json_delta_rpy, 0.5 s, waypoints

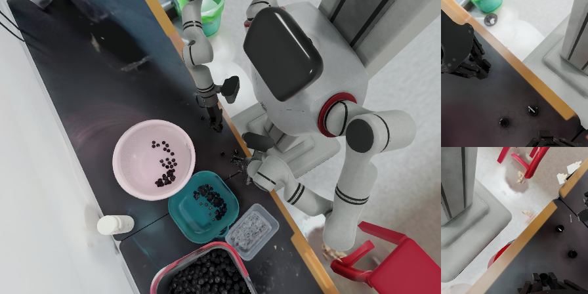R 180 -74 43, 1 45 -89, 68 65 34, 15. L 181 74 43, -2 -36 -93, -71 66 -24, 0. Camera 346 219 1046, -13 -22 -97, -86 50 0

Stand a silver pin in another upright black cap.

{"right": {"position": {"x": -4.3, "y": 21.7, "z": -2.7}, "rotation": {"roll": 9.1, "pitch": 8.9, "yaw": -9.1}, "grip": 0.14}, "left": {"position": {"x": 9.3, "y": -6.3, "z": 2.2}, "rotation": {"roll": -9.9, "pitch": 5.3, "yaw": 11.1}}}
